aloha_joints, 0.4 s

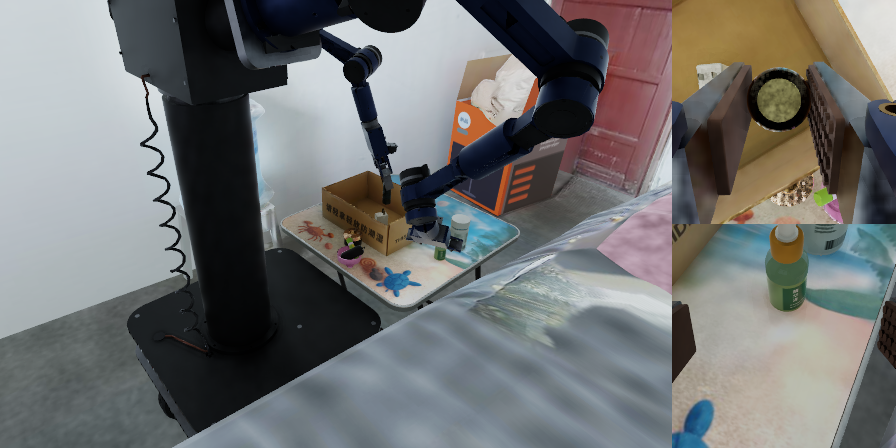R joints -55 64 -83 -30 40 113, 428 -222 98, 66 34 -67, 45 -89 -1, 73. L joints 16 96 -45 106 -50 139, 451 -12 191, 24 -17 -95, -50 -86 3, 22. Camera -423 -823 786, 55 65 -53, 76 -65 0
[0.272, 1.682, -0.790, 1.853, -0.872, 2.431, 0.30, -0.958, 1.117, -1.445, -0.523, 0.696, 1.967, 0.97]

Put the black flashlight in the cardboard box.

[0.447, 1.842, -0.488, 1.910, -0.683, 2.554, 0.15, -0.956, 1.121, -1.444, -0.523, 0.696, 1.967, 1.00]
